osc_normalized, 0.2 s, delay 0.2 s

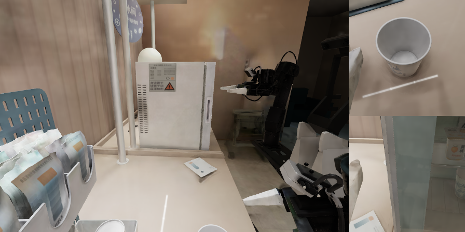R 319 -238 333, 100 3 0, 3 -100 0, 97. L 413 314 152, 85 -30 -43, -33 -95 0, 98. Camera 559 550 428, 1 -96 -28, -100 -1 0

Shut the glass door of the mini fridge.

done
